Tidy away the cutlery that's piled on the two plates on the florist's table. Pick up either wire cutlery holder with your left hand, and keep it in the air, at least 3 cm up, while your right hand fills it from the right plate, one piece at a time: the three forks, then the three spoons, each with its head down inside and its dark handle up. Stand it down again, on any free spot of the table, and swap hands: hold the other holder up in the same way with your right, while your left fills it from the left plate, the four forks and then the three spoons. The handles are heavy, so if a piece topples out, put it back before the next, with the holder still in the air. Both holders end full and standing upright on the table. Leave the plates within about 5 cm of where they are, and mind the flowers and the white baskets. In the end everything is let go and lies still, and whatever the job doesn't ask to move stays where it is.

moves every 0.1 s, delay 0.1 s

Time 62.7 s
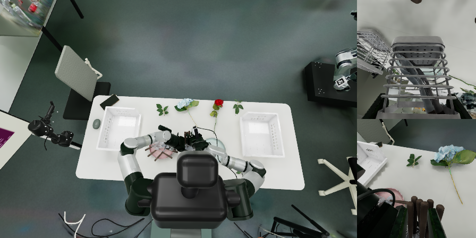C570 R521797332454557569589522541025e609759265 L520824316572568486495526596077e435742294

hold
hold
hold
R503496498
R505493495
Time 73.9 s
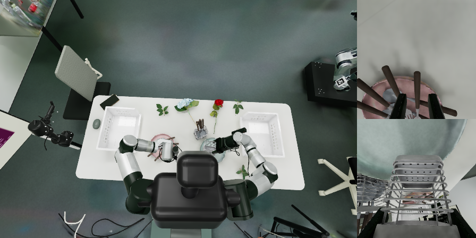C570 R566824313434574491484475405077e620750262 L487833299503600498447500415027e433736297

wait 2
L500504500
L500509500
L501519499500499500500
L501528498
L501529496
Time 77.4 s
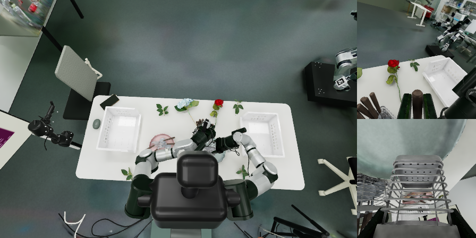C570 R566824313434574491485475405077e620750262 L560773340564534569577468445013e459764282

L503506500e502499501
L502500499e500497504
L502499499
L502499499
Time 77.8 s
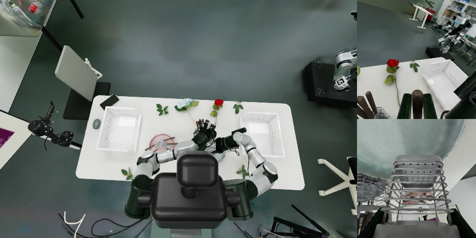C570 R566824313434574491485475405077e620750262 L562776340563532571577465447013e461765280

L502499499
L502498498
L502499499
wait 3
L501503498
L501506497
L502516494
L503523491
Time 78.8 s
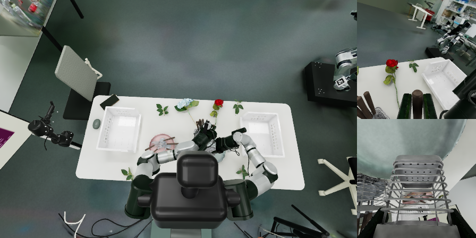C570 R566824313434574491485475405077e620750262 L563777339563531571577465447013e462766279

L504531487e502506490
L504535486e503507489
L504536486
L504534486
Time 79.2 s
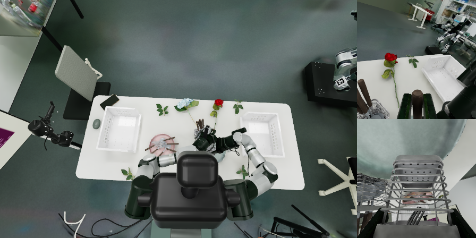C570 R566824313434574491485475405077e620750262 L564788335563530571577465447013e463769274

L503527489
L502522491
L501513495e501499502
L500508497e499496508
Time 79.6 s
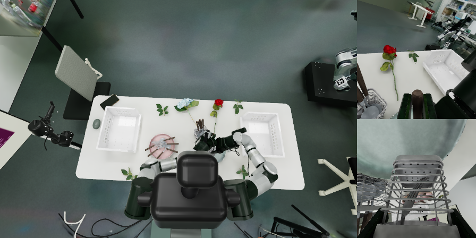C570 R566824313434574491485475405077e620750262 L566798330563531571577464447013e465771269

L499502500501500501514
L499502501500500501514
L499501501500500500511
hold
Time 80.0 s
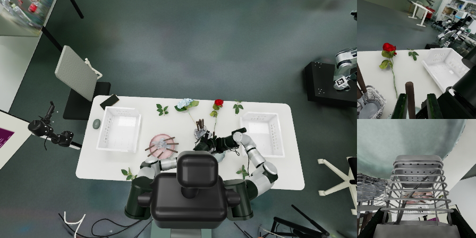C570 R566824313434574491485475405077e620750262 L566799330564531571577464447025e465770271

L498502501
L498502501
L498501500
L499501500
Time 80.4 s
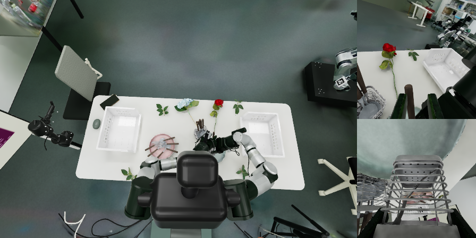C570 R566824313434574491485475405077e620750262 L566799330564531571577464447025e465770271

Le500498504
Le500498504
hold
hold
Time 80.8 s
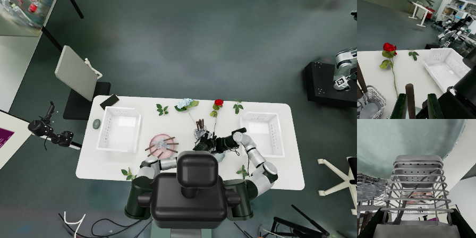C570 R566824313434574491485475405077e620750262 L566800330563531571577464447025e465770271

hold
L497497497
L494495494
L485493488498504503500
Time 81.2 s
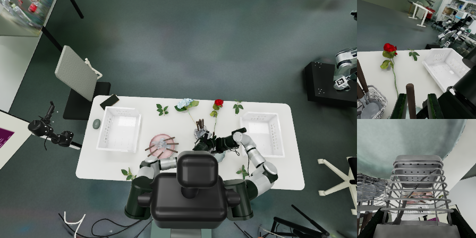C570 R566824313434574491485475405077e620750262 L565799330563531571577465447025e462770272

L477493483497508505500
L467496484495517510500
L461501483492524515500
L453506490493530521500
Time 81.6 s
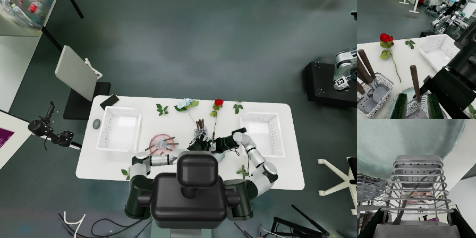C570 R566824313434574491485475405077e620750262 L554798322571544555570468436025e449762280

L457511489493533522500
L469506499497520515500
L466510501500521517500
L457523489497531524500
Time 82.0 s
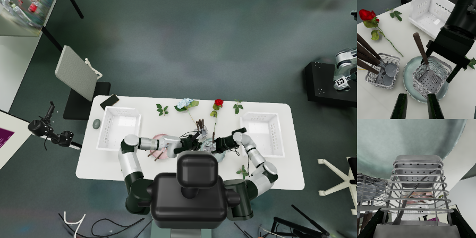C570 R566824313434574491485475405077e620750262 L539803317571567521548476415025e438734299

L444528499502533529500
L442533497505535532500
L434544490506540536500e516499503
L424554484507547541500
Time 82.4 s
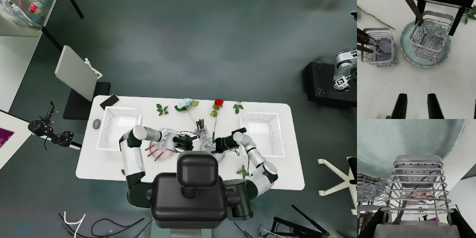C570 R566824313434574491485475405077e620750262 L527810315556582504527486405025e447713306

L424558478506548541500e521518501
L429556478507545538500e518528499
L454539484505527523500
L480520491503511510500
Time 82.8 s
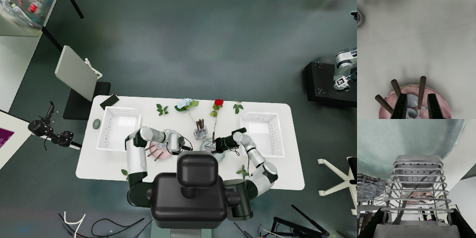C570 R566824313434574491485475405077e620750262 L501830311509600497473500404025e453719306

L493507498502504504500
L498503498e496507498
Le494506498
hold
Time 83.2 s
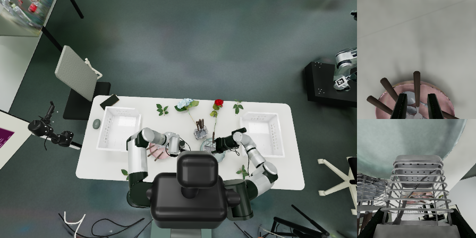C570 R566824313434574491485475405077e620750262 L497834309503600499466500406025e454723306

hold
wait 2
L499504501
L499508501
L500519499e494525493
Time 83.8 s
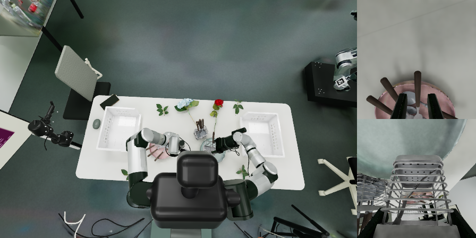C570 R566824313434574491485475405077e620750262 L497835310503600500467501406025e453725305

L501527499e494534489
L501528497498498500500
L501525498
L502516498e496522490
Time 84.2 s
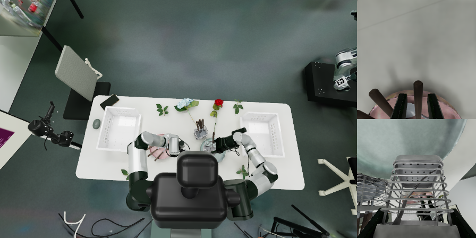C570 R566824313434574491485475405077e620750262 L497844310502600499467500406025e452735302

L501509497e491519490
L501504498500498499475
L500502500500499499475
L502495499500500500487
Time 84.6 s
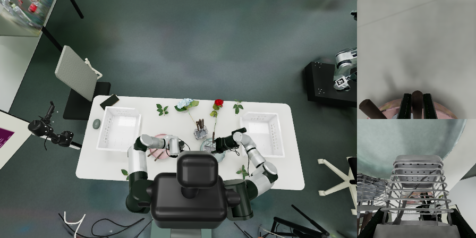C570 R566824313434574491485475405077e620750262 L497848310503600499467500405013e451741300

L505489498500500500488e491504497
L511474499499497498488e488497499
L517464499498493497490
L526450506497488494490
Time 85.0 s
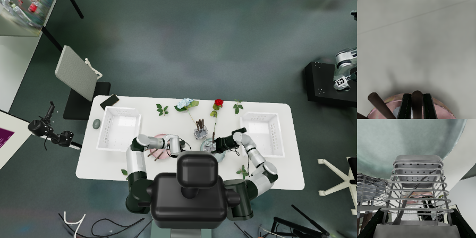C570 R566824313434574491485475405077e620750262 L499841309503600498471499404013e448739300

L533443512496482491490
L538439519496475488490
L541439520496472485490
L543440522497471482490
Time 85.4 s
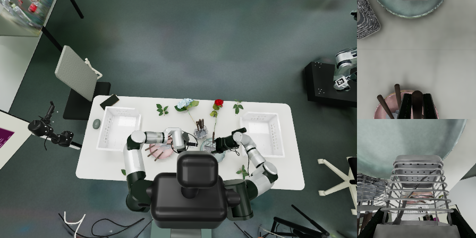C570 R566824313434574491485475405077e620750262 L513818314518598495501494400013e446731303

L545441522499471481490e492493500
L548444523501471478490e494499499
L550446523503471476490
L549451524507471474490
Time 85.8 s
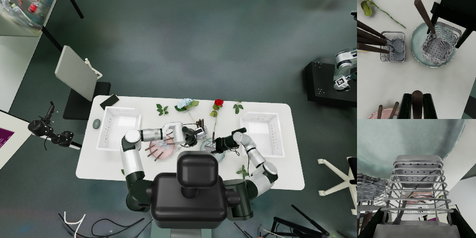C570 R566824313434574491485475405077e620750262 L532795323546588509542487410013e444728303

L552454523510470473490
L551465518512473474490
L533480508508485484490
L531485509508485484490
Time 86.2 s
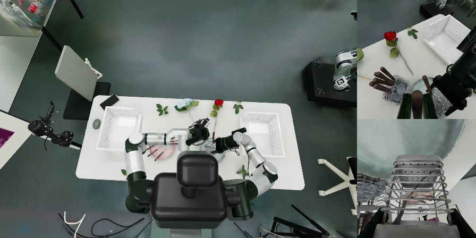C570 R566824313434574491485475405077e620750262 L551778333563564543569479431013e448736301

L522487511507487488490
L523497503505490489490e524533482
L523498513509486488490e530537476
L518507505505490491490
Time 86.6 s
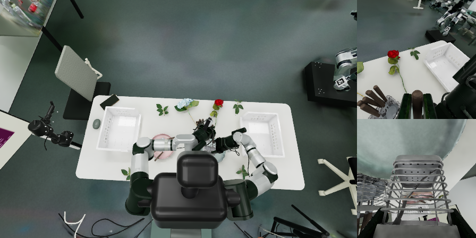C570 R566824313434574491485475405077e620750262 L561774339564546562577473441013e457748296

L508510501501496496490
L501507501
L501502499
hold
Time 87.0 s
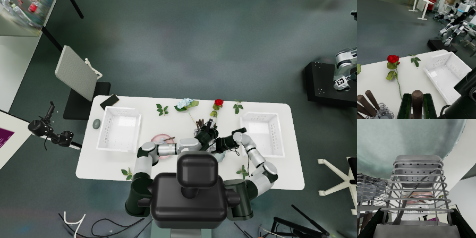C570 R566824313434574491485475405077e620750262 L564776340562540567578471445013e462755291

hold
L501503498
L501506497
L501515494
L501520491
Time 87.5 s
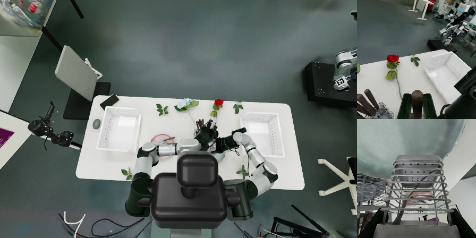C570 R566824313434574491485475405077e620750262 L565778339562540568578470445013e462756290

L501529488
L501533487
L501534486
L501532486
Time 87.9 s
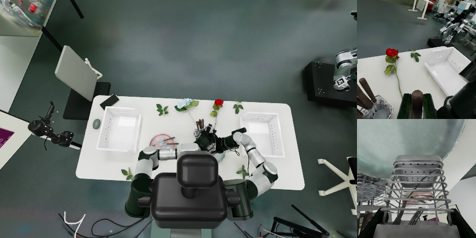C570 R566824313434574491485475405077e620750262 L565789335562540568578471445013e463761285

L501525489
L501520492e502504495
L501511495e502499501
L501505497
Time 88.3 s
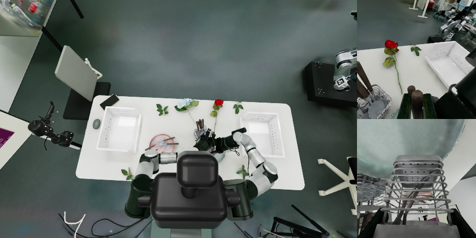C570 R566824313434574491485475405077e620750262 L565798331562540567578470446013e464764281

L500500500500500500514
L500500501500500500514
L500500500500500500511
hold
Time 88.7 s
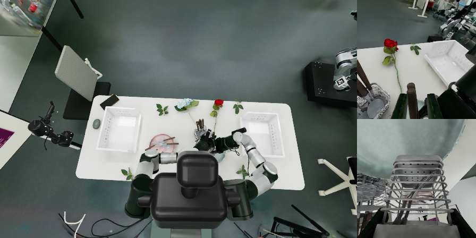C570 R566824313434574491485475405077e620750262 L565799330562540567578470446025e464764281

hold
hold
hold
hold
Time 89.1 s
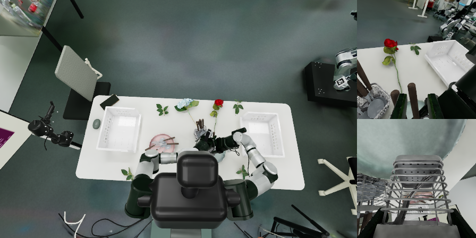C570 R566824313434574491485475405077e620750262 L565799330562540567578470446025e463764281

L497497497
L494494494
L483493490498504503500
L473493487496508506500
L460498492493517513500
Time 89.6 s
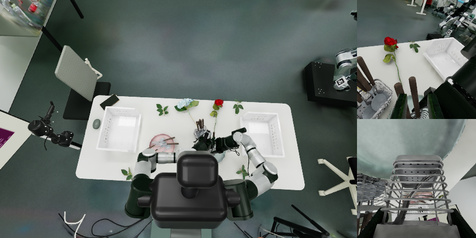C570 R566824313434574491485475405077e620750262 L561797327564544564577471443025e457761284

L452505494490525518500
L448512503492526522500
L466509505496517516500
L469511505496517515500
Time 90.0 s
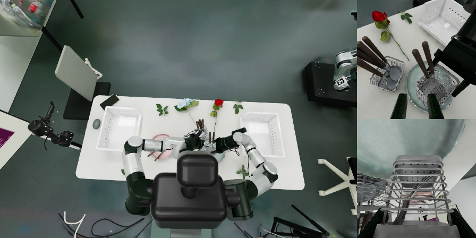C570 R566824313434574491485475405077e620750262 L543801324565567535562479424025e442740298

L474512501495515513500e500460515
L457520512498518520500e512451515
L447533504495527527500
L436544509498531533500e523480509
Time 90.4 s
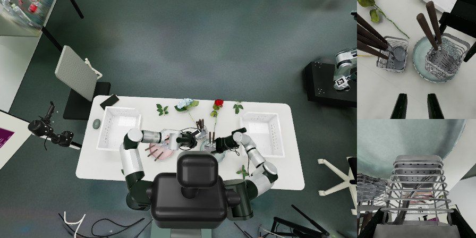C570 R566824313434574491485475405077e620750262 L530808323554583513544485412025e443724304

L430551509500534536500e522508503
L431556505500533535500
L438556500499529532500e522530497
L460538499500517521500e513528495
